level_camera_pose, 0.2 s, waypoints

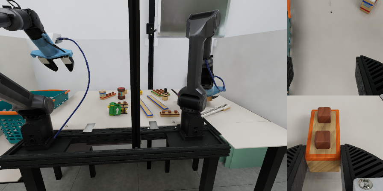R 393 267 797, 44 58 68, 90 -27 -35, 31. L -387 83 681, 1 75 66, 100 -1 -1, 59. Camera 318, 0 31 95, 100 0 0
R598567449544558568590473465031 L403521420501575566600499499059

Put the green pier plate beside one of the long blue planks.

R599568449547552571586489451000 L403521420501575566600499499060
